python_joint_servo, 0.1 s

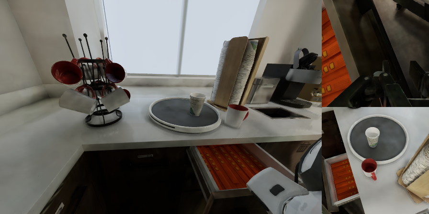R joints 1 11 50 -158 -43 129 60, 195 157 -53, 6 -56 -83, -50 70 -51, 32. Camera 271 494 326, 74 -53 -41, -57 -82 3
arm.servo_j([0.022, 0.196, 0.876, -2.765, -0.751, 2.253, 1.048])
arm.gripper.move(0.032)

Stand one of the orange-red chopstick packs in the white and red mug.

arm.servo_j([-0.065, -0.124, 0.886, -2.864, -0.316, 2.401, 0.757])
arm.gripper.move(0.031)
